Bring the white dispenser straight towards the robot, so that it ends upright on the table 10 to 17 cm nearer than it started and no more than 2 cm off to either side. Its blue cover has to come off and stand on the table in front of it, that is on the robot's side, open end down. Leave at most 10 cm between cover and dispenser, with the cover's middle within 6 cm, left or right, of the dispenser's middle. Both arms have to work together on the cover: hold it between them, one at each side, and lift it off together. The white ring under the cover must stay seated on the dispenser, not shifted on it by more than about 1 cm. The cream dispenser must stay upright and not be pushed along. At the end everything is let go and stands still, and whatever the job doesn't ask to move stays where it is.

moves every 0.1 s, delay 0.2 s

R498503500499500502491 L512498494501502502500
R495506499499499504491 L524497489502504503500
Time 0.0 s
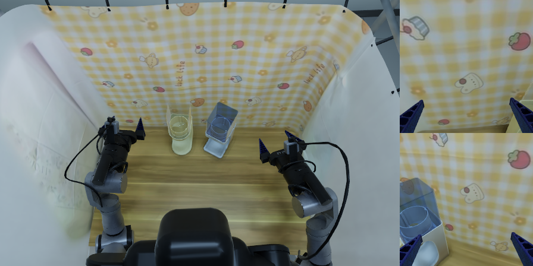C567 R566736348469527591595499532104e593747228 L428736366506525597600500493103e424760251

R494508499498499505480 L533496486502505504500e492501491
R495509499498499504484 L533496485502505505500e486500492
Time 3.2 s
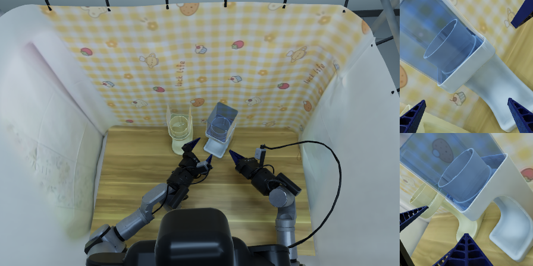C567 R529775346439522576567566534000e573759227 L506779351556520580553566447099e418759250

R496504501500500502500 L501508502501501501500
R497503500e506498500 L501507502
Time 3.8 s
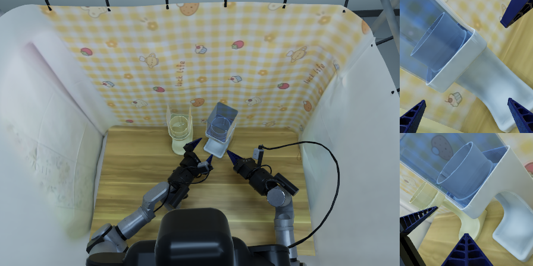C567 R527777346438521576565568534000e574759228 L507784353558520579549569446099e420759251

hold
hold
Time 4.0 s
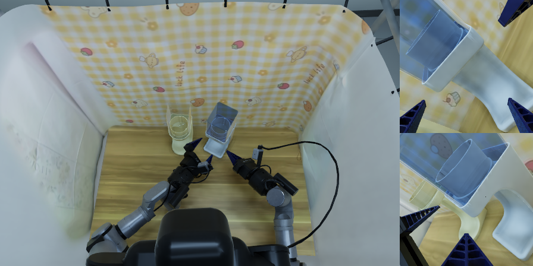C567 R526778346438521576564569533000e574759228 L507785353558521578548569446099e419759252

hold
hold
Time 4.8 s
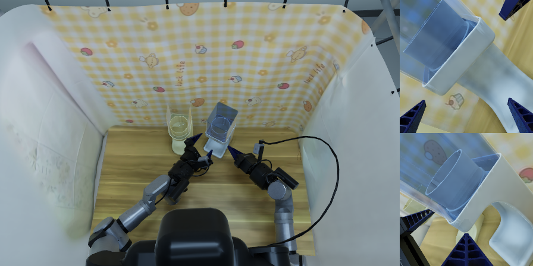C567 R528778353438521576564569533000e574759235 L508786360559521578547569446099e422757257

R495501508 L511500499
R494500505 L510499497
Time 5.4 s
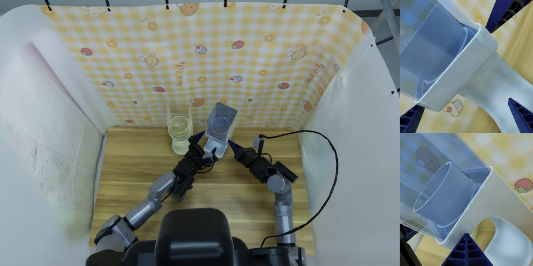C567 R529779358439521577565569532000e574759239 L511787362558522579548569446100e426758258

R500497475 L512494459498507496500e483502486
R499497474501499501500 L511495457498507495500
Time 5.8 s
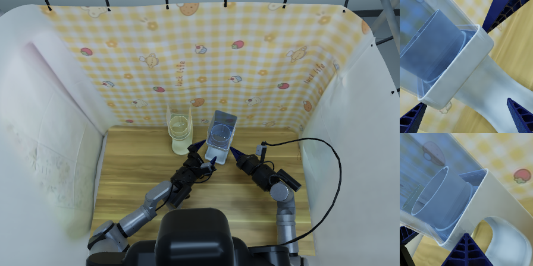C567 R531778348439520577565569533000e575759230 L512786348563521575548565441097e419759252

R497497476501498502500 L511494461498506495500
R496497482 L511495469499505496500
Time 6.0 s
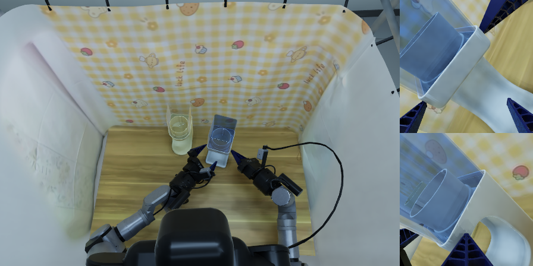C567 R532778346439520577565569533000e575759227 L512786344564521574548564440097e418759249

R496498482 L511495470499506496500
R496498478e502495480 L511495464498506496500
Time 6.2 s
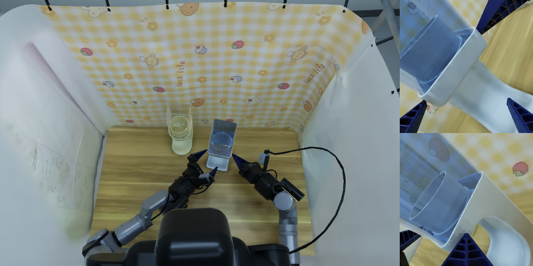C567 R533778342439519577564569533000e575758223 L513786338567520572548562438097e415760246

R495498484e503495486 L511495472499505496500
R494499486 L510495476499505496500
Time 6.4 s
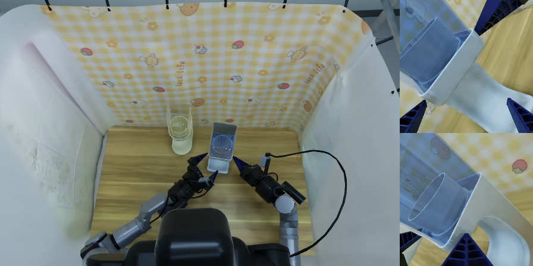C567 R534778338439519577564569534000e575757220 L513785333569520570547561436097e414760243

R492499484501498501500 L509496475499505497500
R492499486 L509496478499504497500
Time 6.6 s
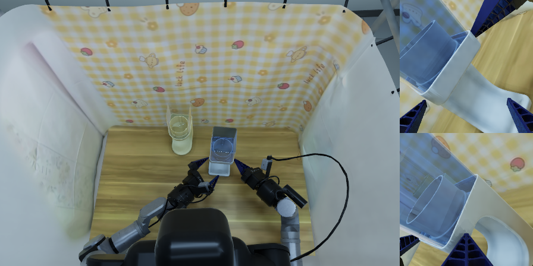C567 R535778336440519577564569533000e575756217 L514785329571519568547560435097e413760241

R492500488500498502500 L509497480499504497500
R492500488500497502500 L509497480499504497500
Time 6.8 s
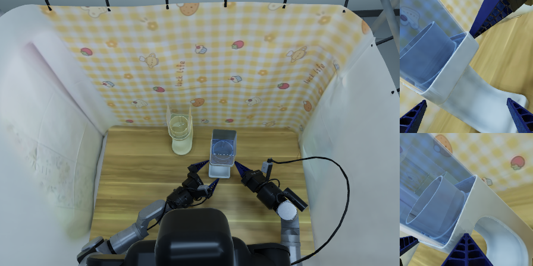C567 R535778334440518578565569534000e575756215 L514785326572519567546559434097e412760239

R492500489500497501500e504496494 L509498483499503497500
R494500492499497501500e506496497 L505498486500503498500
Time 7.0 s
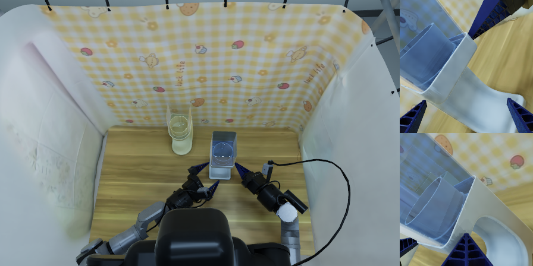C567 R535778332440518578564569534000e574756213 L515785323573519566546558433097e411760237

R495501494499497501500 L502498489
R497501495 L500498492
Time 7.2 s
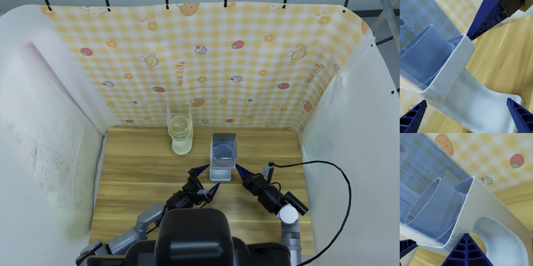C567 R536778331440517578564569534000e575755212 L515785321574518565546557432097e411760236

R500501496 L499498494
R502500497 L497498496
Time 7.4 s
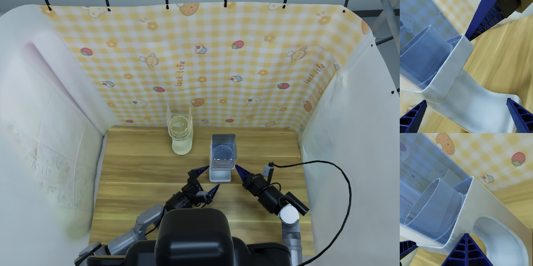C567 R535778330439517577563569535000e575755212 L515785320574518564545557432096e410760235

R505500499 L495498498
R504501499 L496499500
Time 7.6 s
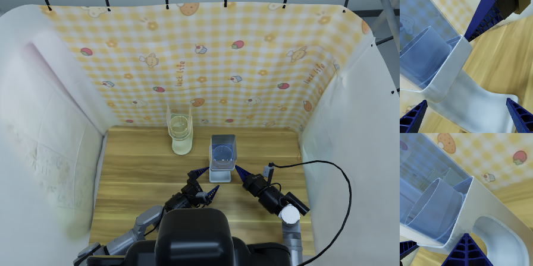C567 R535778329438517576562570535000e576755212 L514785319575518564545557431095e409759234

R502501499
hold
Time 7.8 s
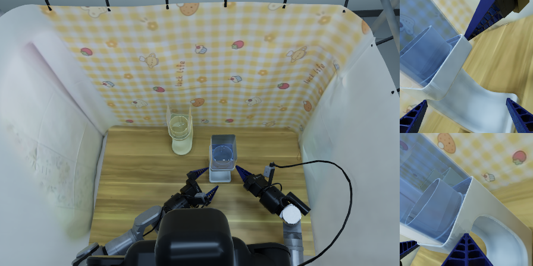C567 R536778329438517576562570535000e576754212 L513785318575518563545557431095e408759234

hold
R503499500500500501500 L496495500496500495500
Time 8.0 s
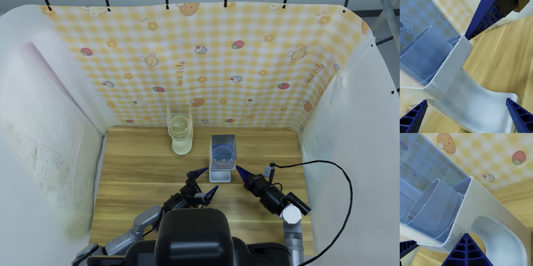C567 R536778329438517576562570535000e576754212 L513785318575517563545557431095e408759234

R505497500499500503500 L492491499492500492500
R505494501498500504500 L489488500490500490491
R504493501498500505500 L490483501489500488491
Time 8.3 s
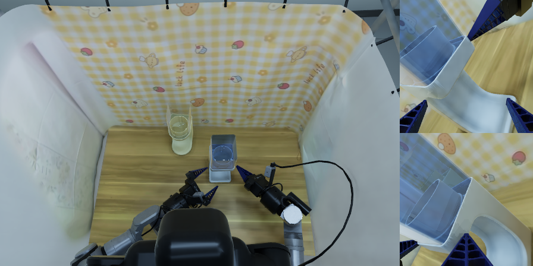C567 R537778329437516576561571535000e576754212 L512784318576517563547552429095e407758234

R503492501499500505500 L490482503489500488484
R502492501499500505500 L491482504490500487488
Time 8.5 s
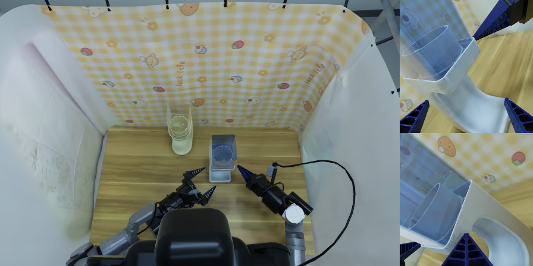C567 R538777329437515576559574534000e577754212 L510782318577515561552541425089e403756235

R502491502499500505500 L491482505489500487482
R502491502498500505500 L490483504488500488488
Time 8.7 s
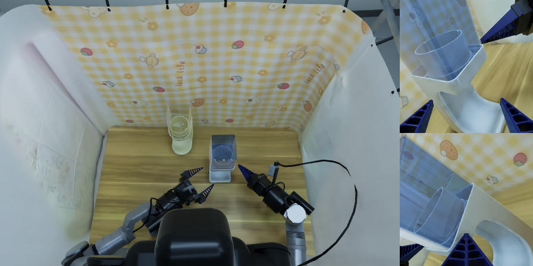C567 R538774330436513576555577533000e577754213 L507777319579511560556526421076e400754236

R502491502498500504500 L493483505490500488482
R501490502499500504500 L495485506489500487487
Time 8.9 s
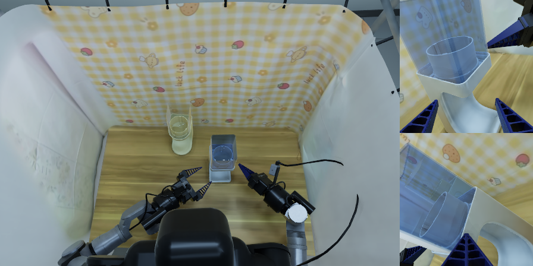C567 R539773330436512576552580531000e578754213 L505774319580509559558513420064e398753236

R500489503499500505500 L494487508488500487482
R500489503499500505500 L494488510489500488488
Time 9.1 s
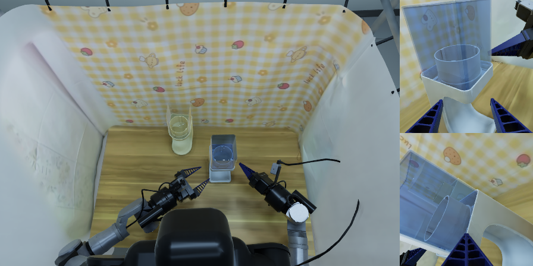C567 R539771331436511576549582530000e578754214 L504770320581505558558500419052e396751237

R501489503499500505500 L495489510489500488482
R501489503498500505500 L495489510489500488487
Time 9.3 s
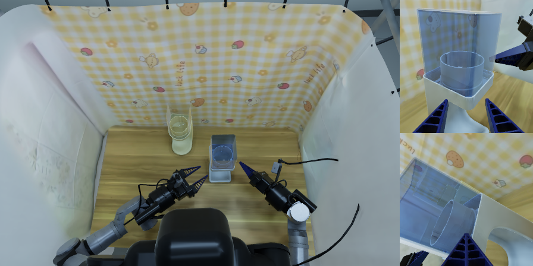C567 R539769331436509576547583529000e579754214 L503768321581503558558490419043e395750239

R500489503498500505500 L496489509489500488484
R500489503499500505500 L497490509489500488489
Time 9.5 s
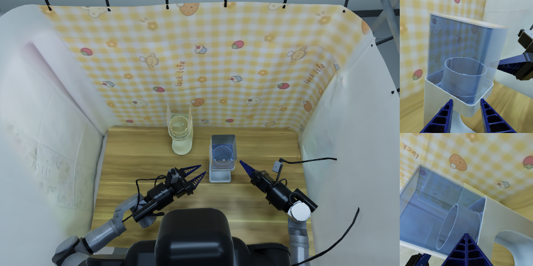C567 R539767332435508576543586528000e579754215 L502765323582500558556477420032e395750240

R500490503499500505500 L499492510488500488487
R500491503499501505500 L501493511488500488492
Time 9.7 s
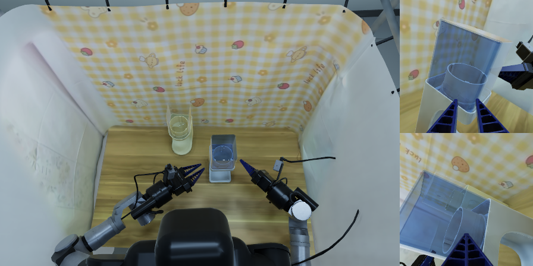C567 R539765332435506576540588527000e580754215 L502763325582497558553465423021e394749241

R500491504499501505500 L503493510489500488492
R499490504499500505500 L504494509489500488500
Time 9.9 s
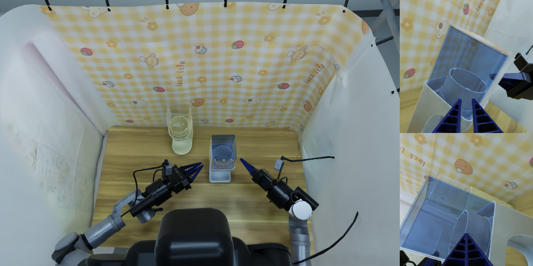C567 R539763333435504576536590525000e580754216 L501760328581493558548451428011e395749243

R499491504499500504500 L504496509490500489493
R500494503499500503500 L504497507492500492500
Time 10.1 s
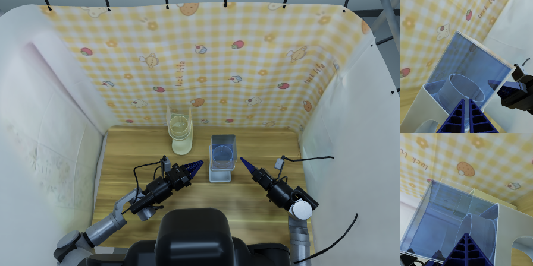C567 R539761334435503576533591525000e580754216 L502759329580491559544443431005e396749244

R499495502499500503500 L504498506493500494500
R499497502 L503499504495501495500
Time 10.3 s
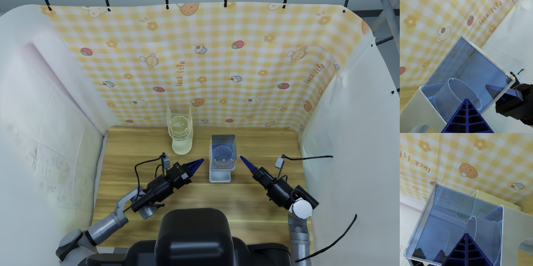C567 R539760334435502576531592524000e580754217 L503758331580489560539435435000e397750246

R499497502500500502500 L503500504496501495500
R498497502 L504500505495500495500
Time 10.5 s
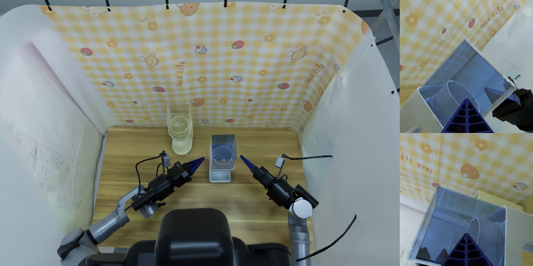C567 R539759335435501576529593523000e580754217 L503757332579488560536430438000e398750247

R498497502499500502500 L505499505495500495500
R499498502 L503500503497500497500
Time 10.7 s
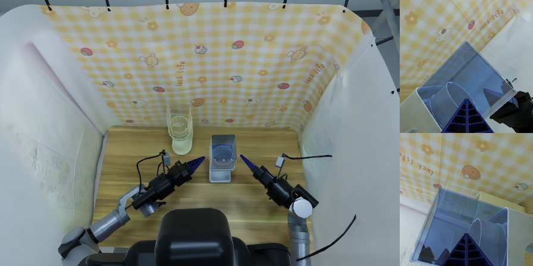C567 R538758335435500576528593523000e580754218 L504757333579486560533427440000e399750248

hold
hold
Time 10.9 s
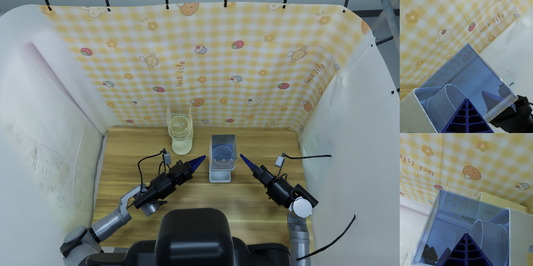C567 R538758335436500576526594522000e580754218 L504757334578486560531424442000e400751248

hold
hold
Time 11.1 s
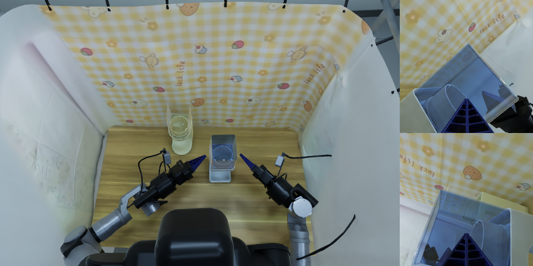C567 R538757336435500576526594522000e580754218 L505757334578486560530424443000e400751248

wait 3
R496500502 L504500503
R493500504 L508500506
R490499504 L510500506
R488499504 L511500506
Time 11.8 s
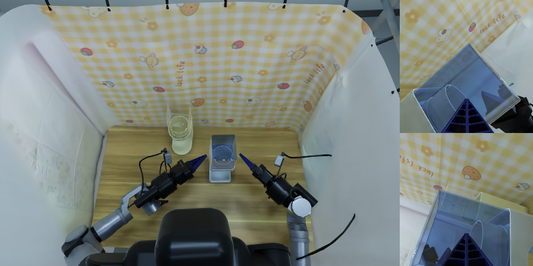C567 R537758336436500576526594522000e580755219 L506757335578485560530424443000e402752249

R489498501 L510499502
R491497498 L508499499
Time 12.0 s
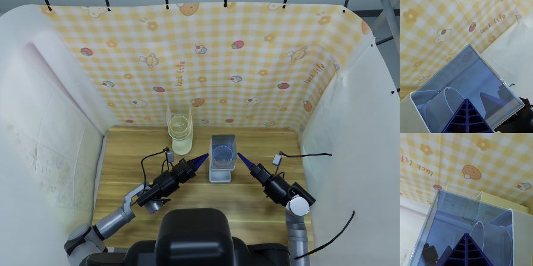C567 R535758337436501576527594522000e580755219 L508757336578485561530423443000e403752250

R493490497 L505491498
R492483496 L504484497
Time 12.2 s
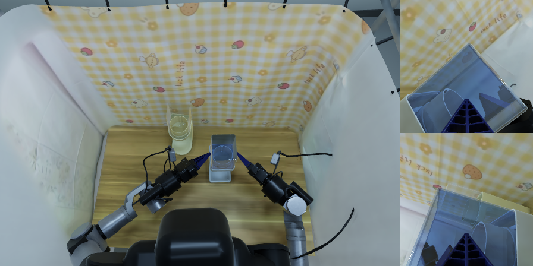C567 R534758338436501577527594522000e580755219 L509757337578486561530423443000e404753251

R491473496 L503472496
R491467496 L503466496
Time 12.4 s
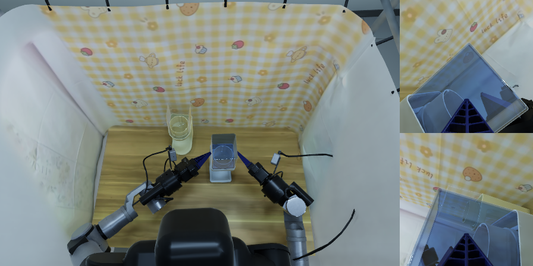C567 R534756338437501578527594521000e580754219 L510756337578487561531423444000e404753251

R492469495 L504466496
R492474495 L504470496
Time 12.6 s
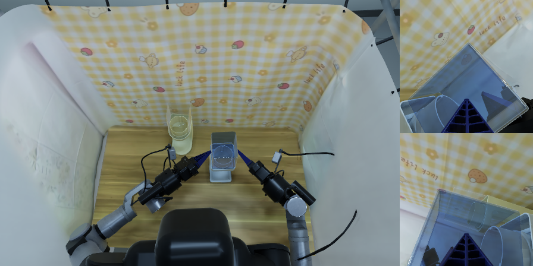C567 R534750338437501578527594520000e583753219 L510751337578487562531423444000e403752251

R492485495 L503481497
R491494495 L503490497
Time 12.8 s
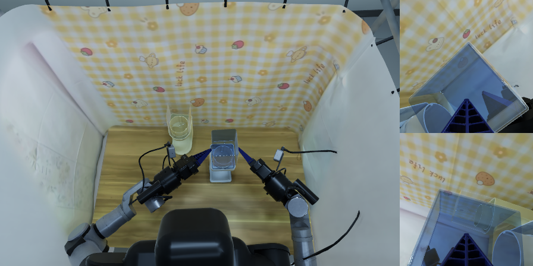C567 R534744338437501578527594521000e586751220 L510745337578487562531423444000e403752251

R492499496 L503495496
R492499496 L503495496
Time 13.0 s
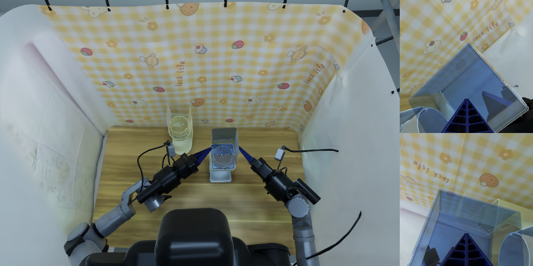C567 R534742338437500578527594521000e587750220 L510743337578487561531423444000e402751251

R492499495 L503495496
R492499495 L504495496
R492499496 L504495497
R492499496 L503495497
R492499495 L503495496
R492499495 L503495496
R492499496 L503495497
R492499496 L503495497
R492499496 L503495497
R492498485 L504494486
R492498475 L504494476500502499500
R493498466 L504494467500504499500
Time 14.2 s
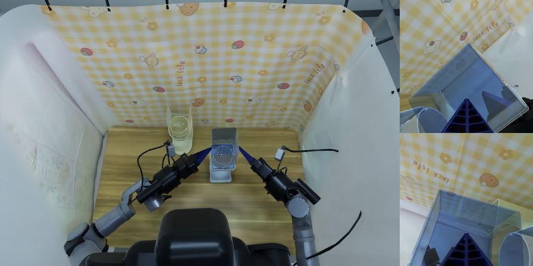C567 R534742337437500578527594521000e587750219 L510743336578487561531424444000e402752251

R492498461 L504494462501504499500
R493498467 L505495467501504499500
